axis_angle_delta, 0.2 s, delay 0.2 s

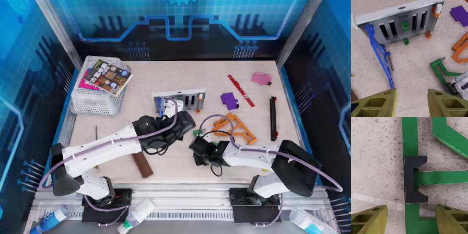R 175 -108 29, 35 10 -93, 25 -97 -1, 45. L 225 24 261, 68 -16 -72, -23 -97 0, 28. Camera -151 12 970, 49 1 -87, 0 -100 -1

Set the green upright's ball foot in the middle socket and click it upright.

right position: 0.3 0.2 -0.5; rotation: -0.15 0.96 0.22 3.1; gripper: 4.6
left position: 0.0 0.0 0.0; gripper: 2.9
